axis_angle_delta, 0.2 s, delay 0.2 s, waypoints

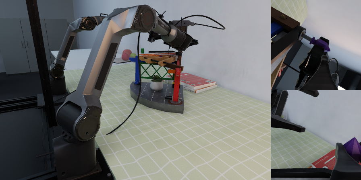R 542 19 259, 62 78 -10, 78 -63 1, 21. L 526 98 299, 47 -84 -26, 47 -1 88, 49. Camera -46 -676 337, 42 84 -34, 89 -45 0

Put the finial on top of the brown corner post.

right position: 0.0 0.0 -0.7; rotation: -0.33 0.94 0.04 0.9; gripper: 0.0
left position: -0.1 0.0 0.0; rotation: -0.92 0.23 0.32 0.3; gripper: 5.0
